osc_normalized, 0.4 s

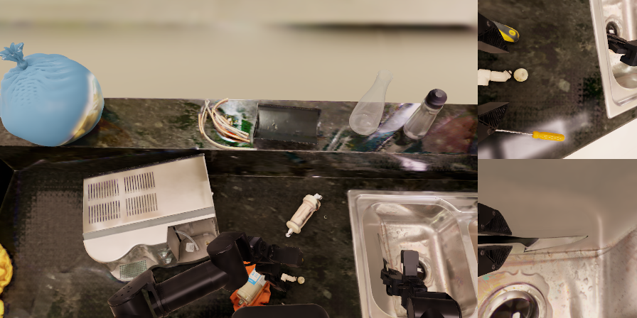R 382 -456 -114, 49 0 -87, 0 -100 0, 13. L 324 -90 52, -12 -54 -83, -98 22 -1, 64. Camera 45 44 1298, 49 3 -87, 3 -100 -2

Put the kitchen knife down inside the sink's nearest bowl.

[0.005, -0.004, -0.094, -0.001, -0.005, 0.002, 1.00, 0.000, -0.007, -0.073, -0.004, 0.003, -0.015, -0.23]
